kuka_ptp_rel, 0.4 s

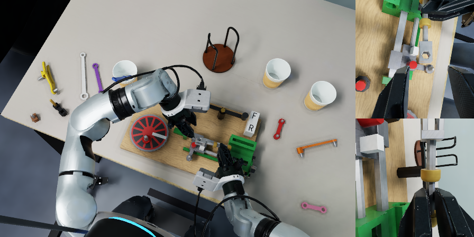R joints -77 -72 113 -35 11 29 -40, 300 -63 108, 78 56 -27, 34 -2 94, 7. L joints -87 40 -54 15 -41 68 -66, 300 21 158, -11 -60 -79, -90 -27 33, 35. Camera 61 -52 944, 30 14 -94, 43 -90 0

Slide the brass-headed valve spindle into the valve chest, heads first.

R: PTP_REL {A1 0.00, A2 0.05, A3 0.01, A4 -0.14, A5 0.07, A6 0.12, A7 -0.04}
R: GRIP(0.0)
L: PTP_REL {A1 1.03, A2 -0.98, A3 0.42, A4 -0.51, A5 -0.22, A6 0.33, A7 1.84}
L: GRIP(28.7)
